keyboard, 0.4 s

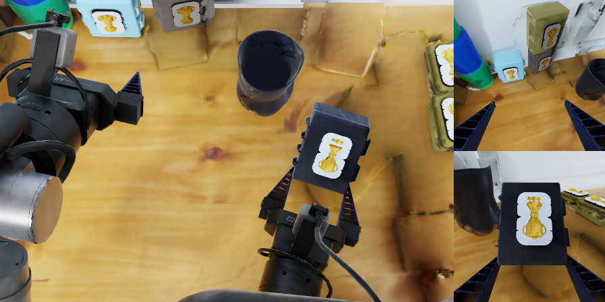R 152 886 196, 30 22 93, 95 -1 -30, 89. L -171 705 311, 21 59 78, 97 -3 -24, 103. Camera 926, 0 96 27, 100 0 0

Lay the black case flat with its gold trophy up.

R> r4 s2 k26 j9 x40
